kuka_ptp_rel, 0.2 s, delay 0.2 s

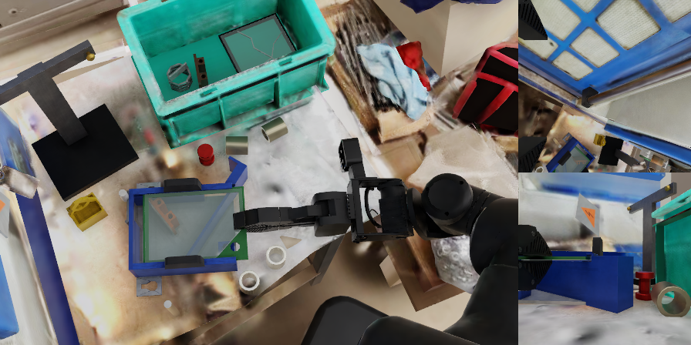R joints -137 -161 165 -110 -100 32 29, 333 -212 59, 84 55 1, 1 0 -100, 4. L joints 136 39 -171 -117 -164 69 47, 265 227 540, 56 -11 -82, -18 -98 1, 108. Camera 178 19 1032, 16 -31 -94, -88 -47 0

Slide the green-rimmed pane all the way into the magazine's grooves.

R: PTP_REL {A1 -0.76, A2 -0.29, A3 0.35, A4 0.04, A5 0.11, A6 -0.05, A7 -0.71}
R: GRIP(1.3)
